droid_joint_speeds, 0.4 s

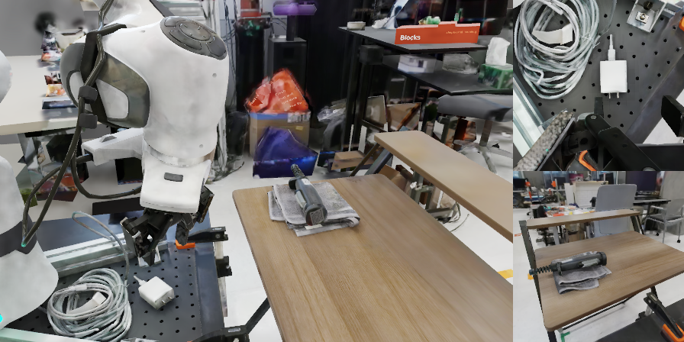R joints -3 -18 -12 -169 10 136 28, 257 -24 122, -20 26 -94, 76 64 1, 59. Camera 328 -527 497, 13 89 -44, 99 -14 0

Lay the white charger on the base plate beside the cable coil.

[0.00, 0.00, -0.01, 0.00, -0.01, 0.00, 0.01, 0.34]
